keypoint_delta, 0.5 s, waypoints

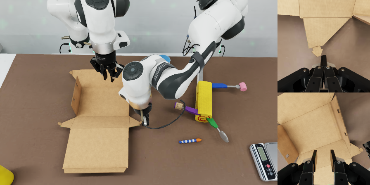R -121 686 580, -1 100 -1, 93 1 -36, 29. L 35 845 470, 15 99 4, -9 -2 100, 0. Camera 896, 0 81 59, 100 0 0

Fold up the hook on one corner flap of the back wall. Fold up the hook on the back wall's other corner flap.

R426495461504498509471501496 L496505496504501497505500497
